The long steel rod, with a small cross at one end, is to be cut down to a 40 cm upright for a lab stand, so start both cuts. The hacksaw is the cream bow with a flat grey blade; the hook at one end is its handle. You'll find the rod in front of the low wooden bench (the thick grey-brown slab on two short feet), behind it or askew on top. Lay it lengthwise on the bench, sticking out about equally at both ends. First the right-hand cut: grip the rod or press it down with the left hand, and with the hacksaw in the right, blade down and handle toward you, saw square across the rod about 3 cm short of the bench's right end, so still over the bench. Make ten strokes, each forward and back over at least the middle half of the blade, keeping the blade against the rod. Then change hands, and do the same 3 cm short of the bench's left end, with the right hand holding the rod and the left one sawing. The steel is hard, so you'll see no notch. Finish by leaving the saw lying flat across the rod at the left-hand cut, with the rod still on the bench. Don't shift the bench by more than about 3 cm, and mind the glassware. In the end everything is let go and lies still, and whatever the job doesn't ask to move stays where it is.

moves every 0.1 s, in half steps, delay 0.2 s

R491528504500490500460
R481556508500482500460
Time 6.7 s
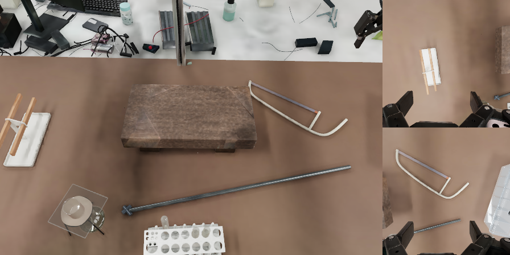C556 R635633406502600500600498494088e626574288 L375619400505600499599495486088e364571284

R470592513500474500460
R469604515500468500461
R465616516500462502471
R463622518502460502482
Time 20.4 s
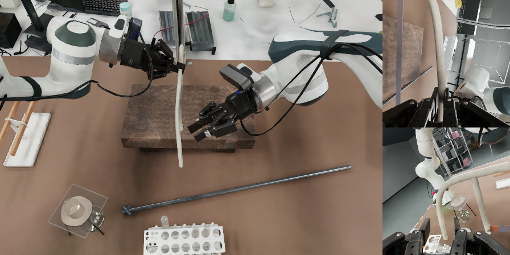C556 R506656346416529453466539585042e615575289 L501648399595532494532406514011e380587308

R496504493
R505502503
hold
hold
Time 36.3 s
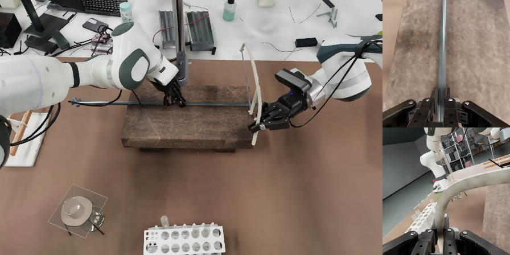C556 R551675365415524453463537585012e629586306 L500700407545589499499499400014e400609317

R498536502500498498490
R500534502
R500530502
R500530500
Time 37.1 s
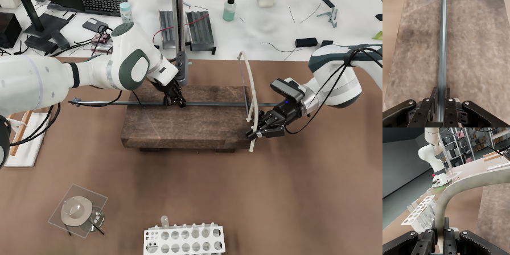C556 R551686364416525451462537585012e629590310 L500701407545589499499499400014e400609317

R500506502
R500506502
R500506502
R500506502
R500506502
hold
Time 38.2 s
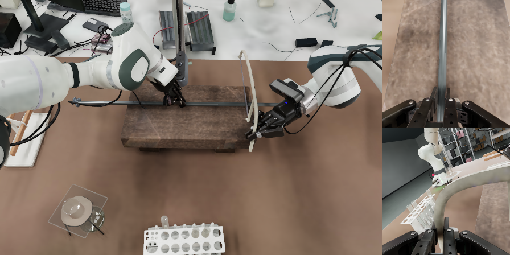C556 R551687365416525452462538585012e629591311 L500701407545589499499499400014e400609317

hold
R500506500
R500512500
R500510500
R500506500
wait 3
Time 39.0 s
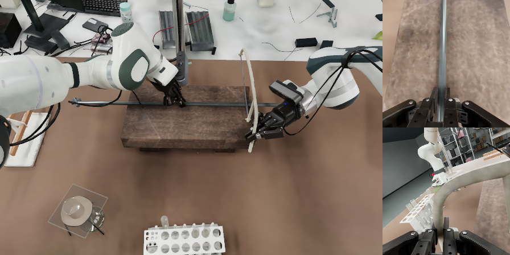C556 R551688365416525451462537585011e629590310 L500701407545589499499499400014e400609317

R501498475
R501494449498500498490
R502488391
R500482354494498499490
R500482336494498499490
R499482340
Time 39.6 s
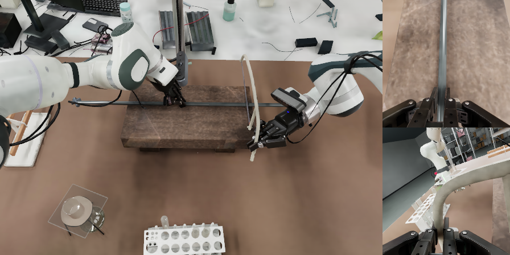C556 R552687348417525451462540584011e628584302 L500700407545589499499499400014e400609317

R500484373496500501490
R500484400494500501490
R499486478494498501490
R501490531492498502490
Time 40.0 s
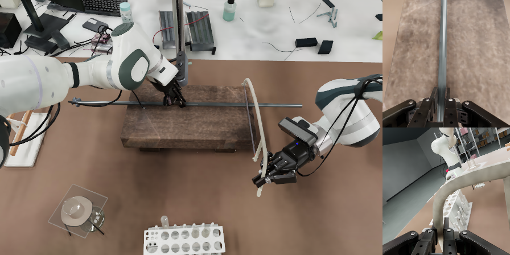C556 R552685322417524449462543582011e625575290 L500700407545589499499499400014e400609317

R500494594494498501490
R502500620
R502502627
R499502615
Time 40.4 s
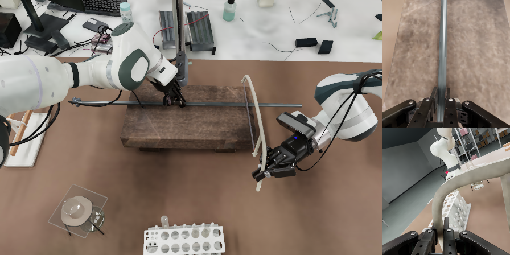C556 R552685337417523449462545581011e627579296 L500700407545589499499499400014e400609317

R499502598
R499502588
R500500566
R501500551
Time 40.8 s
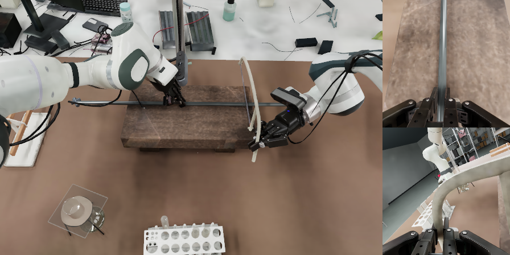C556 R552686359417522448462545581012e629588308 L500700408546589499500499400014e400609317

R499498496
R500500500
R500500500500500500490
hold
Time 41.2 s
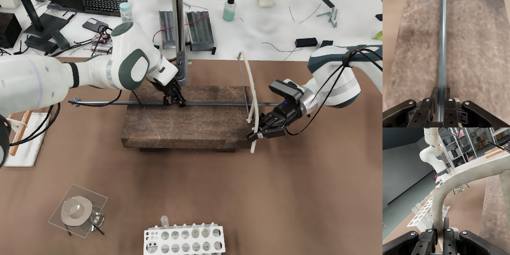C556 R552686363417523449462545581011e629592312 L500700408545589499499499400014e400609317

hold
hold
hold
R499500504
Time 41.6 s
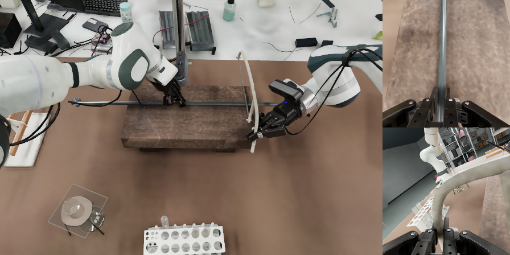C556 R552686364417523449462545581011e629592312 L500700408545589499499499400014e400609317

R500500510
R498498484500500502490
R500496455
R499492394499500504490
R498486353
R496486335
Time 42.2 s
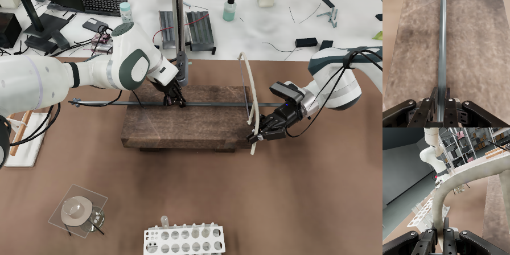C556 R552686356417522449462544581011e629587306 L501700407545589499499499400014e400609317

R497486341498500502490
R497486374499502504490
R499490404499502506490 L499500504
R498492480
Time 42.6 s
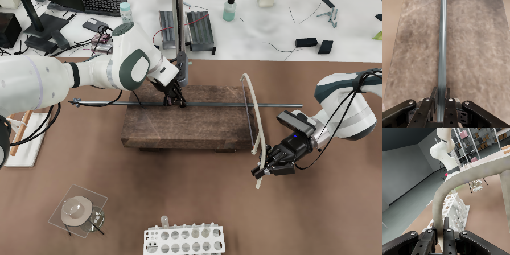C556 R552684325416520450462544581011e626576292 L501700407545589499499499400014e400609317

R497494533
R497498599
R503502622
R502502629
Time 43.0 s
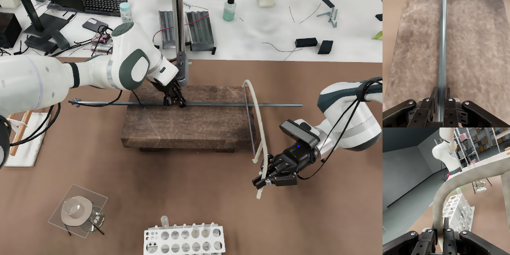C556 R551684330415520451463543582011e626577293 L501700407546589499499499400014e400609317

R502500618
R500500600
R500500590
R499502568
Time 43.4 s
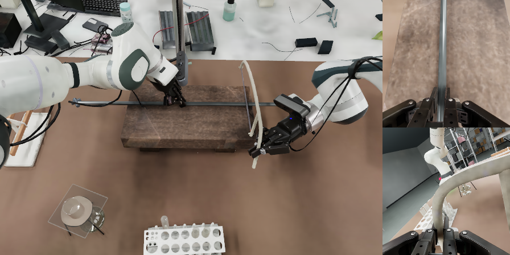C556 R552685354415519451462544582011e629587306 L501701408546589499500499400014e400609317

R500502555
R500500498
R500496455
R500494389
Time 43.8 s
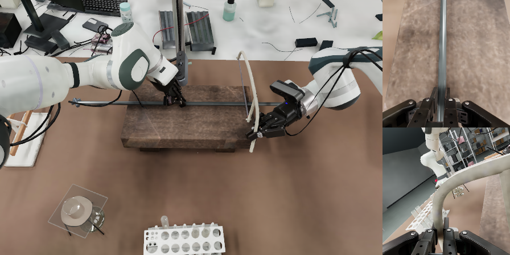C556 R552685365415519450462544581011e630591310 L500700408546589499500499400014e400609317

R500488352
R498488336
R497488341
R498488373
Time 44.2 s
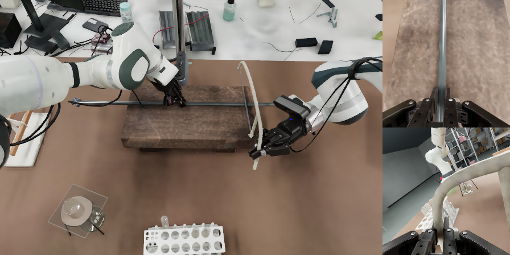C556 R552684340416519450462544581011e628582300 L500700407545589499499499400014e400609317

R499490402
R498492482
R497496533
R497498597
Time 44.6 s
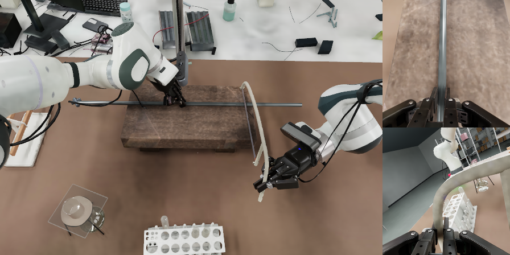C556 R552684321416520450462544582011e626575290 L500700407545589499499499400014e400609317

R501502623
R502500629
R502500620
R500500600
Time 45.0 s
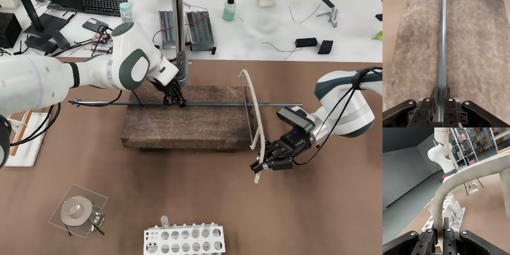C556 R552685343415519451463544582011e628581300 L500700407545589499499499400014e400609317

R500502590
R499502568
R500500553
R500498500
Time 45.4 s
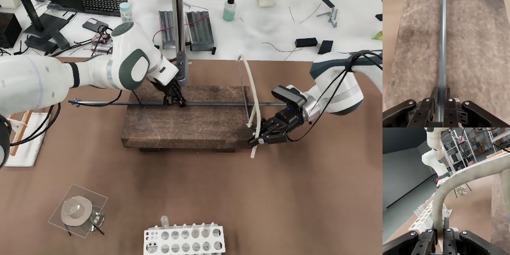C556 R552685362415519450462544582011e630590310 L500700408545589499500499400014e400609317

R500496455
R500494389
R500490351
R498488336
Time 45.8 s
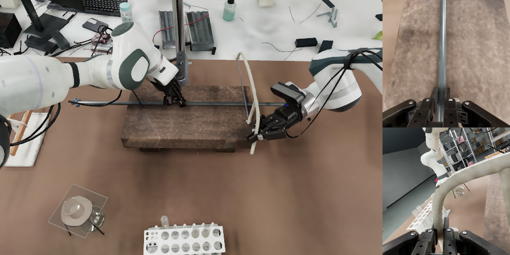C556 R552685356415519450462544581011e629588307 L500700408545589499499499400014e400609317

R497488341
R498488373
R499490402
R498492482
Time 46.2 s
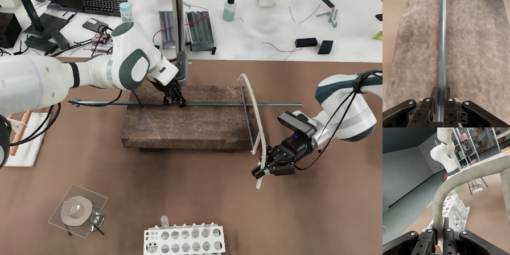C556 R552684325416519450462544581011e627577293 L500700407545589499499499400014e400609317

R498494535
R497498597
R501502623
R502502629
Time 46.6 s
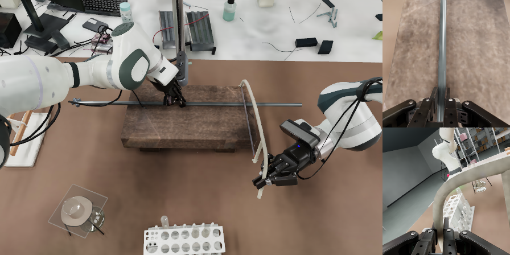C556 R551684329415520451463544582011e626577293 L500700407545589499499499400014e400609317

R502500620
R500500600
R500500590
R499502568
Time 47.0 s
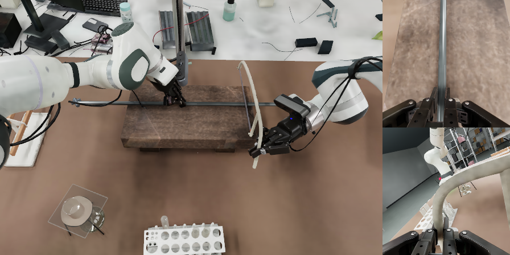C556 R552685354415519451462544582011e629587306 L500700408545589499499499400014e400609317

R500500553
R500500527
R500500500
hold
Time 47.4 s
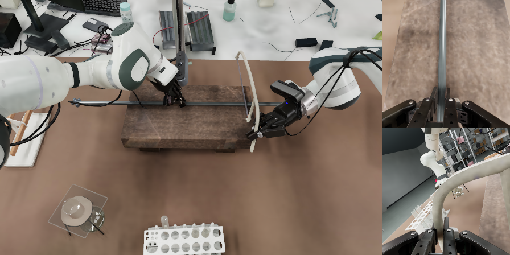C556 R552685364415519450462544581011e630593313 L500700408545589499499499400014e400609317

R499500496
R499500496
R500500498
R498500502500502500490
R499498476
R499496449
R502492391
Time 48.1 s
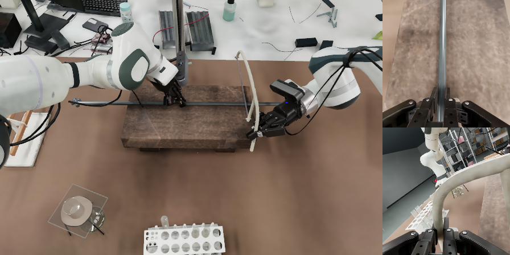C556 R551686364415519451463544582011e630591310 L500700408545589499499499400014e400609317

R501488358
R500488342
R499488347
R498488380500502502490
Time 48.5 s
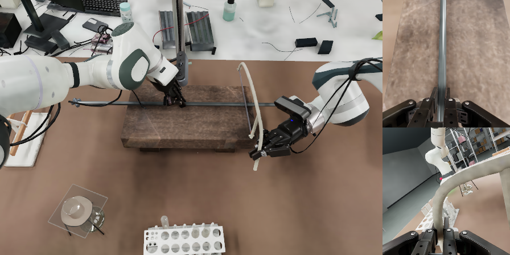C556 R552684339415519451462544581011e628581299 L501700407545589499499499400014e400609317

R498490408
R498492484
R498496537
R498498603
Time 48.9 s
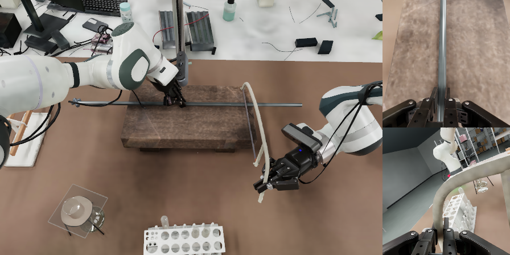C556 R552684320415519451463544582011e626575289 L501700407545589499499499400014e400609317

R500502629
R501502633
R501500623
R501500604
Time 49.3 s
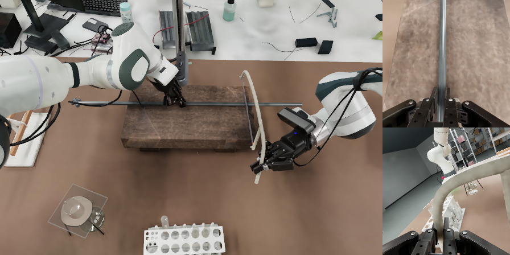C556 R551685343414519452464544582011e628581299 L500701407545589499499499400014e400609317

R501500596
R500502574
R500500557
R501498504
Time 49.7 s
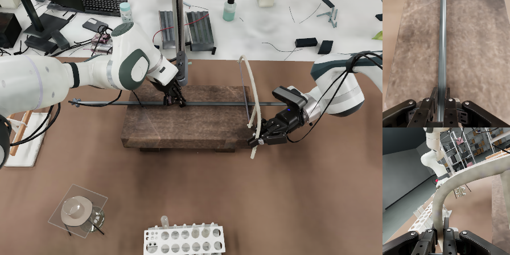C556 R551685361414518452463544582011e630589309 L500701408546589499500499400014e400609317

R501496459
R501494393
R501490356
R499488340
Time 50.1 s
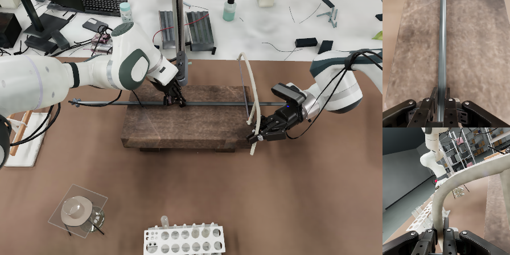C556 R552685356415518451463544582011e629587306 L500700408545589499499499400014e400609317

R499488347
R499488377
R498490406
R498492484
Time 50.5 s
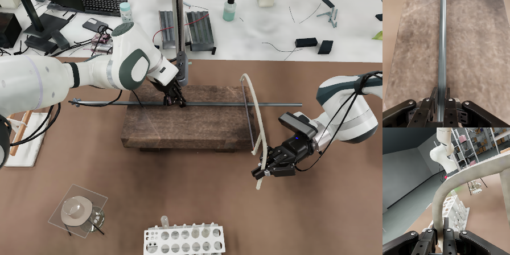C556 R552684325415519451463544582011e626576292 L501700407545589499499499400014e400609317

R498496537
R498500603
R500502629
R501502633
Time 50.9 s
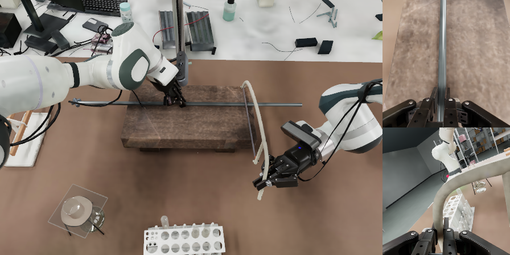C556 R551684329415519452463543582011e626576292 L501700407545589499499499400014e400609317

R501500625
R501500606
R499500597
R500500572
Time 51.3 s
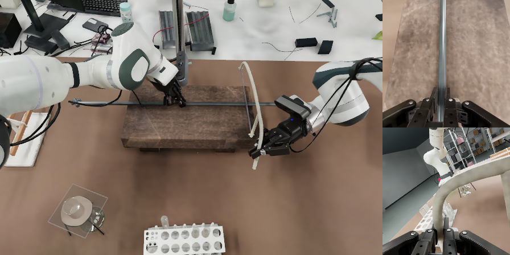C556 R551685354414519452463543582011e629586305 L500700408545589499500499400014e400609317

R500500557
R500498502
R501498459
R501494393
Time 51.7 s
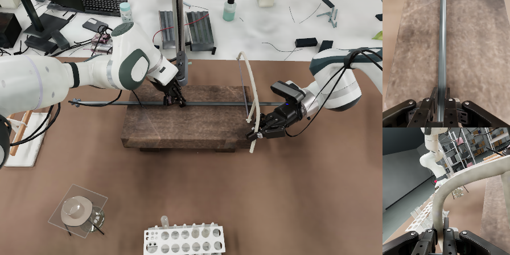C556 R551685364415518451463544582011e629590310 L500700408545589499500499400014e400609317

R501490356
R499488340
R499488347
R500488379
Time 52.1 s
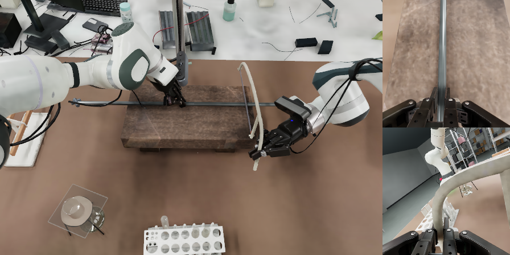C556 R552684339415519451463544582011e628581299 L500700407545589499499499400014e400609317

R500490408
R498492484
R498496537
R498498601
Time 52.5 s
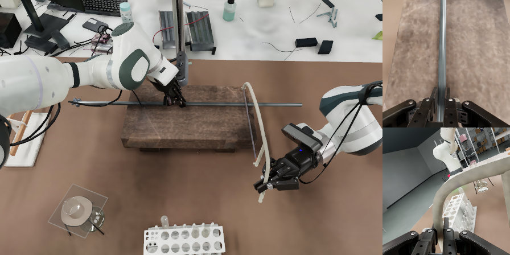C556 R552683320415519451463544582011e626574289 L501700407545589499499499400014e400609317

R500502629
R501502635
R501500625
R501500604
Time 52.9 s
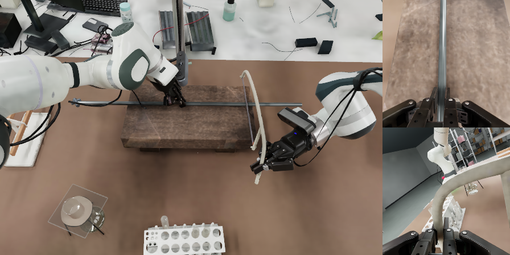C556 R551684343414519452463544582011e628581299 L500700408545589499499499400014e400609317

R498500595
R500502572
R500502557
R501500531
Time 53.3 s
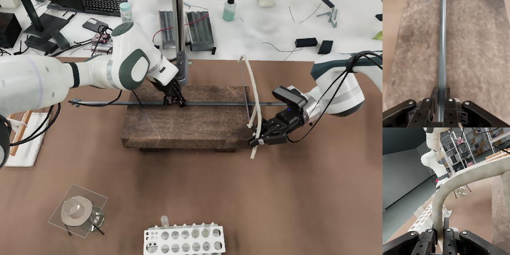C556 R551685361414518451463544582011e629590309 L500700408545589499499499400014e400609317

R501500514
hold
hold
hold
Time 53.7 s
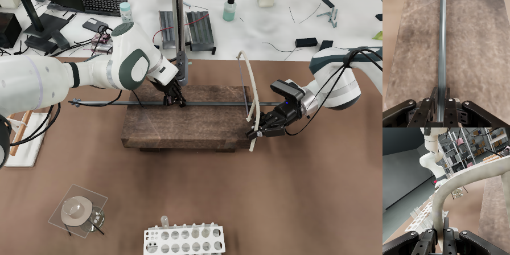C556 R551685365415518451463544582011e630592311 L500700408545589499500499400014e400609317

R500498480
R501498459
R502492397
R500490354
R500488332
R499488338
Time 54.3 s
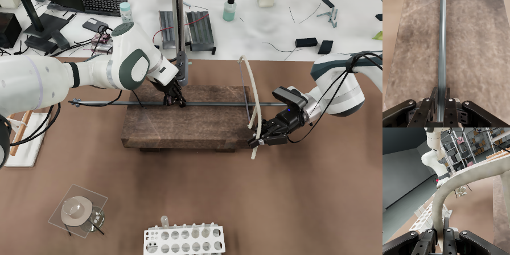C556 R552685349415519451463544582011e628585304 L501700407545589499499499400014e400609317

R498488373
R499490402
R498492480
R499496531
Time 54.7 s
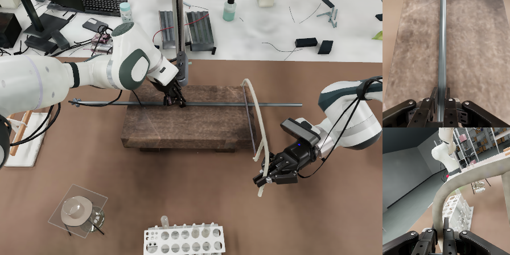C556 R552683322415519451463544582011e626575290 L501700407545589499499499400014e400609317

R499498597
R501502623
R500502631
R500502621
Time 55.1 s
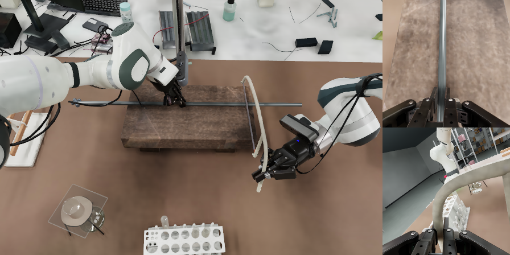C556 R552684336414520452464543583011e627578295 L500700407545589499499499400014e400609317

R498500601
R498500593
R499500570
R500500555
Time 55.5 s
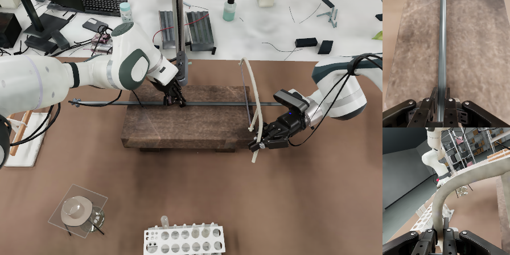C556 R552685358414519452463543582011e629588308 L500700408546589499500499400014e400609317

R500498500
R500498455
R500494389
R500488352
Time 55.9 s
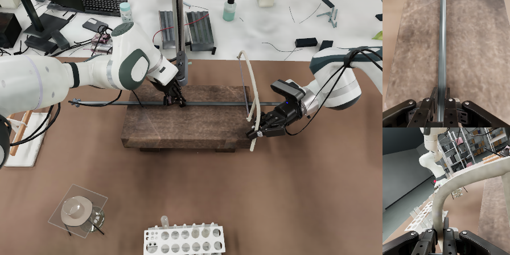C556 R552685362415519452463544582011e629589309 L500700408545589499499499400014e400609317

R499488338
R500488342
R498488373
R499490402
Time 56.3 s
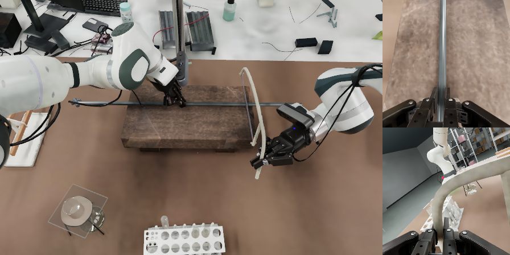C556 R552684332415519451463544582011e627578295 L501700407545589499499499400014e400609317

R498492480
R498496535
R497500599
R501502625
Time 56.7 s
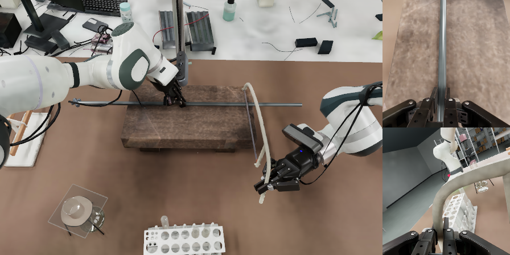C556 R552683324415520452464543582011e626575289 L501700407545589499499499400014e400609317

R500502629
R500500621
R498500601
R498500593
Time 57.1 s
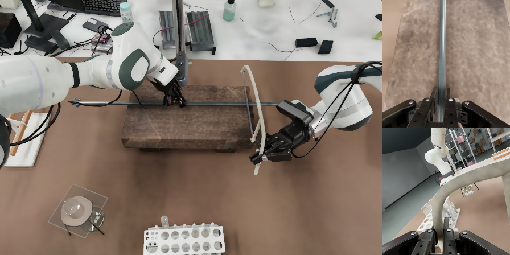C556 R552685349414519452463543582011e628584303 L500700408545589499499499400014e400609317

R499500570
R500502553
R500500498
R501498457
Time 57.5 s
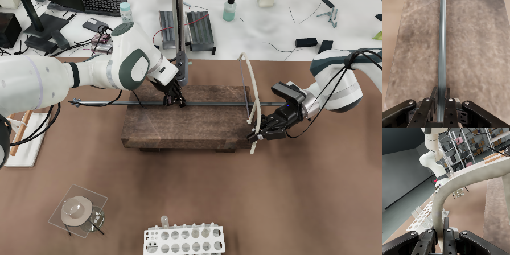C556 R552685364415519451463544582011e629590310 L500700408545589499500499400014e400609317

R500494391
R502490352
R500488334
R499488340
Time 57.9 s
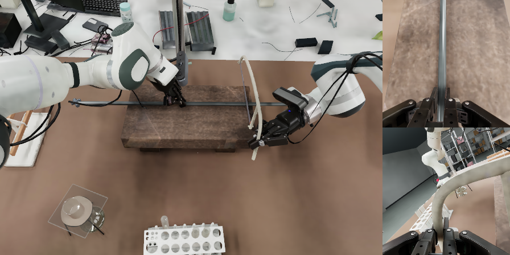C556 R552685348415519451463544582011e628585303 L501700407545589499499499400014e400609317

R498488373
R497490404
R498492482
R497496533
